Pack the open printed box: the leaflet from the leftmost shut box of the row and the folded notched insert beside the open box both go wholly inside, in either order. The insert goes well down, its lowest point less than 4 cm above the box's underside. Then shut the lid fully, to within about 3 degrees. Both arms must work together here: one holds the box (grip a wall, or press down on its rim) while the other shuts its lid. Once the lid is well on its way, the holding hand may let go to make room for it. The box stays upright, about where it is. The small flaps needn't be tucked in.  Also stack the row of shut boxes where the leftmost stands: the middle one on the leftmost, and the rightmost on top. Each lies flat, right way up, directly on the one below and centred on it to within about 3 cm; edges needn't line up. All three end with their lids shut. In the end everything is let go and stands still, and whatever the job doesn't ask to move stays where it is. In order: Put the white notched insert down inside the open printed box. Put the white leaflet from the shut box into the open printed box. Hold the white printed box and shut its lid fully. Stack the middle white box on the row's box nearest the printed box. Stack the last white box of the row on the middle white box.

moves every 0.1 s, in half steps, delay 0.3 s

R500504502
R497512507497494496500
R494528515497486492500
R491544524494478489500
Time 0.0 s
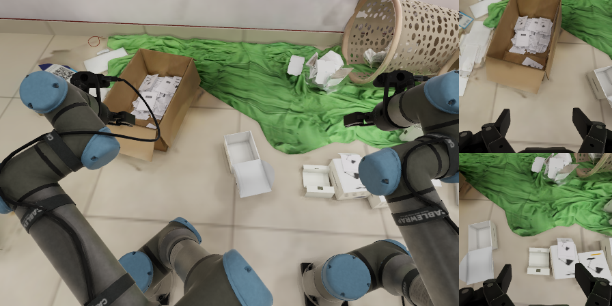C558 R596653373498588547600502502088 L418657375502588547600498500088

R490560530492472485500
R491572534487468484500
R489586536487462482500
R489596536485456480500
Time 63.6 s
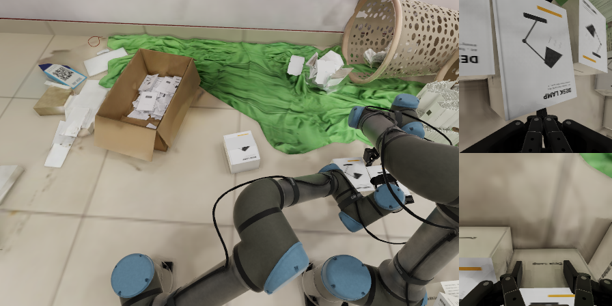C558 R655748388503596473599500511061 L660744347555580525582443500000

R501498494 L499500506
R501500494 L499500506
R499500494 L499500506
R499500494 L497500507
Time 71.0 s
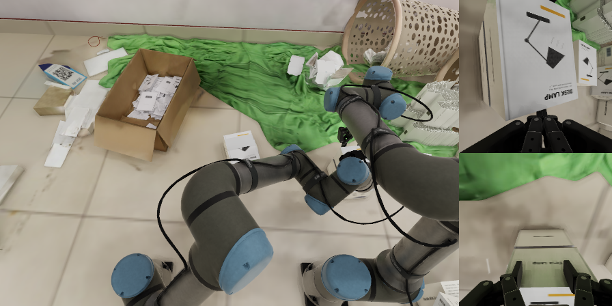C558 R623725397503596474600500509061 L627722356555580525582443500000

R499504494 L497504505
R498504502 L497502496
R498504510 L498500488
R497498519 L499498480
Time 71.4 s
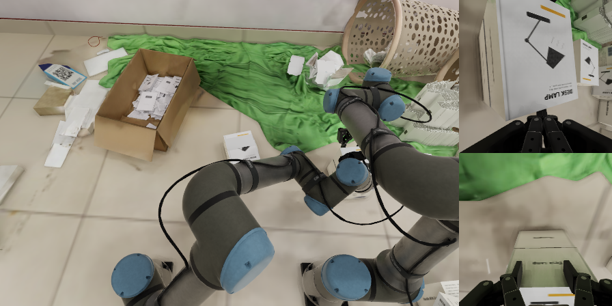C558 R623727397503596474600500509061 L627724356555580525582443500000

R498492525 L504492471
R497482519500500500527 L502480475
R498474514500500500527 L501472480
R497468509500500500525 L500466484
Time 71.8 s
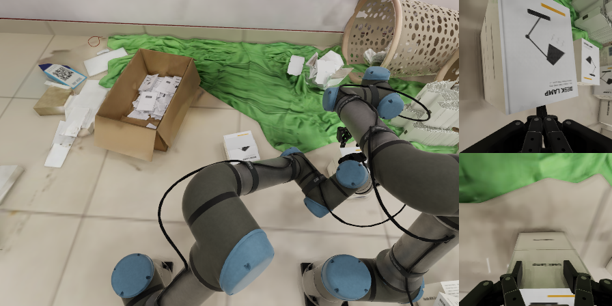C558 R623727399503596473600500508061 L627724354555580525582443500000

R498464510500500500513 L502466486
R498466510 L502462488
R496466511 L502464488
R498466510 L502464486
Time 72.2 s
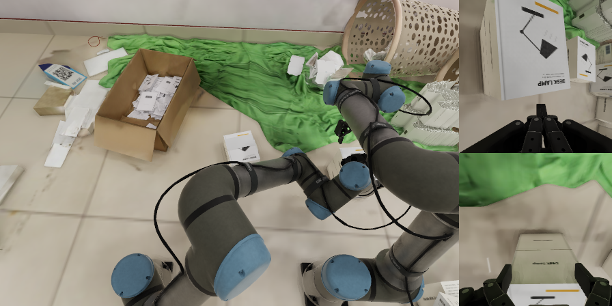C558 R622723402503596472600500508088 L627720351555580525583443500000

R497470509 L502468488
R499480506 L502478490
R498492500 L503488493
L501496496
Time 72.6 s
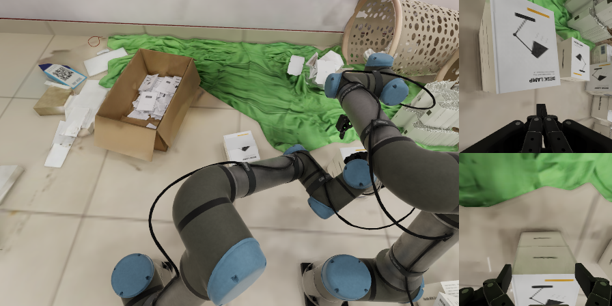C558 R622717403503596472600500508088 L627714350555580525582443500000

L501496496
L501496496
L501496496
L501496496
L501498496
L501496496
L499498496
L500498498
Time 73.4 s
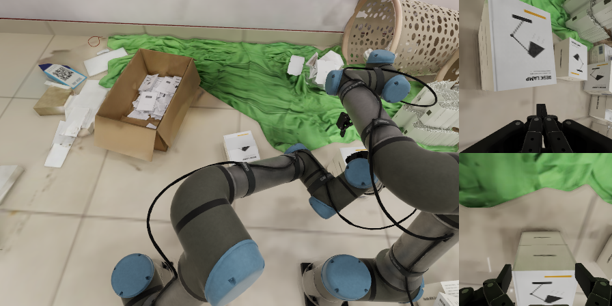C558 R622715404503596472600500508088 L627712349555580525582443500000

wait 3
R509502503500504500500
R533508507502518500500
R571518512504540497500
R609528514506564497500
R643536511507580495500
R672542502507594495500
R695548491505602495500
R710552472506608497500
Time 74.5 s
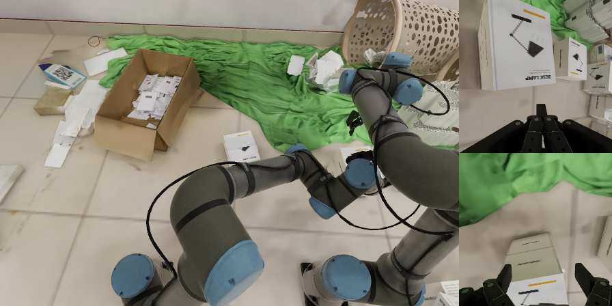C558 R632718405498597474599499487088 L627712349555580525582443500000

R718556455504608497500
R713556438504606499500
R701554427502600500500
R680548418502590502500
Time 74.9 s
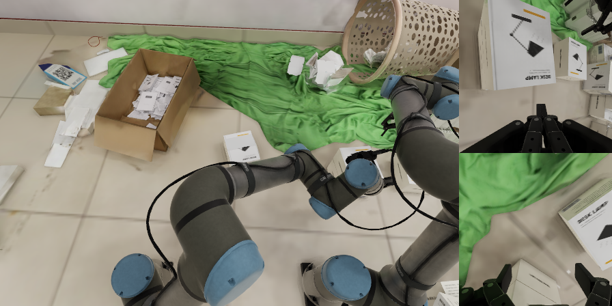C558 R671727403486598485566498425088 L627712349555580525582443500000

R652542421502576502500
R615532434502558502500
R572522457500536500500
R532512481500516500500
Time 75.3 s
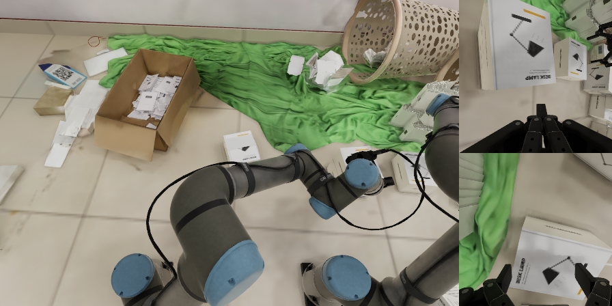C558 R706736389480598497511499401088 L627712349555580525582443500000

R509506495
R504502499
hold
hold
